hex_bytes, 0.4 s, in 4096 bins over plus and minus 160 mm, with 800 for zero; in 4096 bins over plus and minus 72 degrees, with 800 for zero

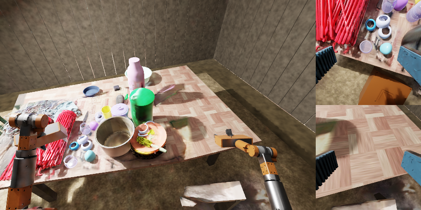R 397 755 539, 1 68 74, 100 -3 1, 88. L -505 639 414, -16 94 31, 89 0 46, 88. Base. Camera 885, 0 68 73, 100 0 0

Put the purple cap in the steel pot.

8008008008008008000008008008008008008000008FD7F77D6
